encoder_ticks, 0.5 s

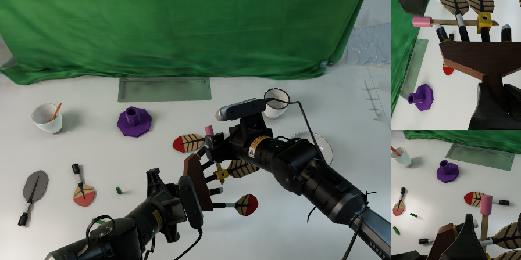R joints 33 84 -65 -2 22 12, 350 -54 232, 60 44 -67, 44 -88 -18, 54. L joints -60 76 -47 46 30 -10, 247 40 169, 61 -34 -71, -79 -28 -55, 22. Camera 12 15 824, 51 -2 -86, -1 -100 2
2421,3006,1303,2022,2293,2180,54,1368,2909,1519,2568,2386,1932,22

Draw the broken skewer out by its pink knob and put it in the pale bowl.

2411,3045,1279,2051,2273,2161,25,1368,2909,1519,2568,2386,1932,0
